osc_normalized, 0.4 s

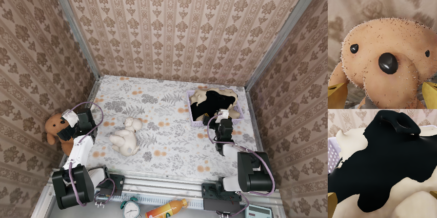R 396 -280 125, 94 3 -35, 2 -100 -4, 97. L 218 524 186, 16 92 -36, 92 -28 -28, 79. Camera -115 -4 962, 54 3 -84, 9 -100 1

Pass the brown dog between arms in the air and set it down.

[0.000, 0.000, 0.000, 0.000, 0.000, 0.000, -1.00, 0.000, 0.001, 0.002, -0.009, -0.002, 0.005, -0.63]
